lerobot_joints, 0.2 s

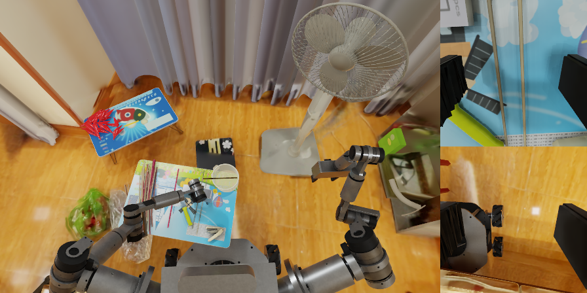R joints 126 -76 -53 -107 12 147 -9, 348 -441 365, 4 3 -100, 2 -100 -2, 72. L joints 38 106 -24 -38 -49 64 -52, 355 99 45, -1 -1 -100, -26 -97 1, 72. Camera 4 -15 1507, 41 0 -91, -4 -100 -2
{"right_j1.pos": 125.7, "right_j2.pos": -76.5, "right_j3.pos": -52.9, "right_j4.pos": -107.4, "right_j5.pos": 11.7, "right_j6.pos": 146.5, "right_j7.pos": -8.8, "right_grip.pos": 100, "left_j1.pos": 37.8, "left_j2.pos": 105.6, "left_j3.pos": -24.3, "left_j4.pos": -38.0, "left_j5.pos": -49.0, "left_j6.pos": 64.4, "left_j7.pos": -52.5, "left_grip.pos": 100}

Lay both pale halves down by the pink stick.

{"right_j1.pos": 125.7, "right_j2.pos": -76.5, "right_j3.pos": -52.9, "right_j4.pos": -107.4, "right_j5.pos": 11.7, "right_j6.pos": 146.5, "right_j7.pos": -8.8, "right_grip.pos": 100, "left_j1.pos": 38.0, "left_j2.pos": 105.9, "left_j3.pos": -20.3, "left_j4.pos": -34.4, "left_j5.pos": -51.3, "left_j6.pos": 60.3, "left_j7.pos": -54.4, "left_grip.pos": 99}
